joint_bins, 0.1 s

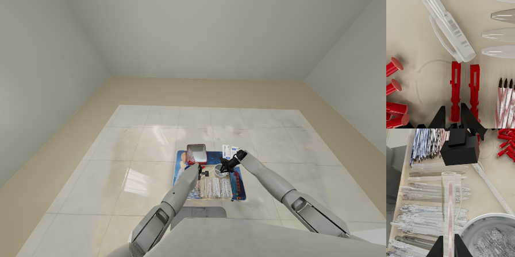R joints -13 -33 40 67 3 -5 76, 408 -169 139, -33 64 -69, 93 7 -37, 9. L joints 6 6 -37 -61 -66 27 58, 401 32 12, 0 0 -100, -100 3 0, 13. Torso joints -275. Base. Camera 158 59 1029, 60 0 -80, 0 -100 0

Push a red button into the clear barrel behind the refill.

128 128 128 128 128 128 128 0 128 128 128 128 128 128 128 15 128 128 128 128
